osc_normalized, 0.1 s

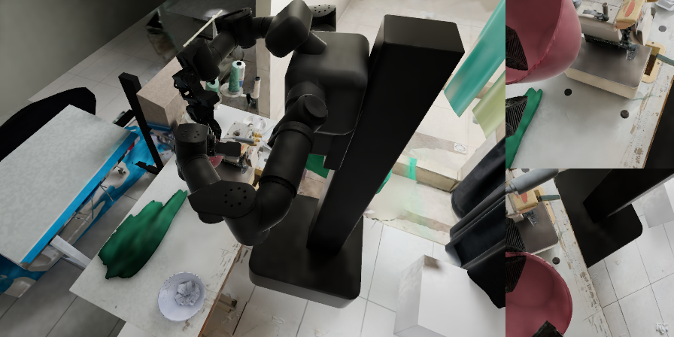R 303 94 383, -39 15 -91, 48 88 -6, 2. L 316 204 352, 16 -31 -94, -21 92 -34, 29. Camera -22 780 1197, 16 -58 -80, -96 -26 0

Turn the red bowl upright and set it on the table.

[0.000, 0.000, 0.000, 0.000, 0.000, 0.000, 1.00, 0.003, -0.005, -0.013, 0.000, 0.000, 0.000, 0.42]
